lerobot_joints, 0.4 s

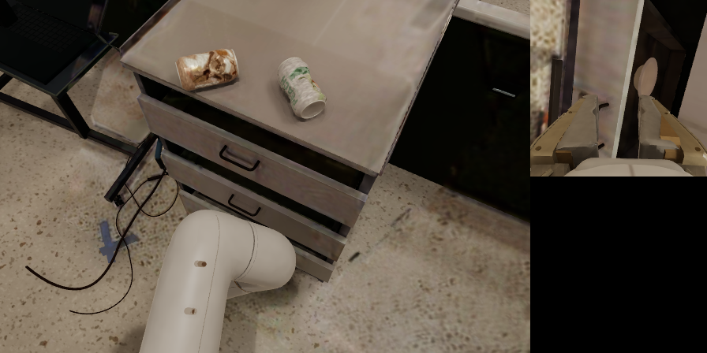R joints 18 77 41 103 -142 71 47, 597 105 225, 78 19 -60, 58 15 80, 39. Camera 279 -222 1330, 45 23 -86, 45 -89 0
{"j1.pos": 17.6, "j2.pos": 76.6, "j3.pos": 41.1, "j4.pos": 102.8, "j5.pos": -142.0, "j6.pos": 70.6, "j7.pos": 46.7, "grip.pos": 24}

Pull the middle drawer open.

{"j1.pos": 15.7, "j2.pos": 73.9, "j3.pos": 42.7, "j4.pos": 106.4, "j5.pos": -142.0, "j6.pos": 72.7, "j7.pos": 47.2, "grip.pos": 25}
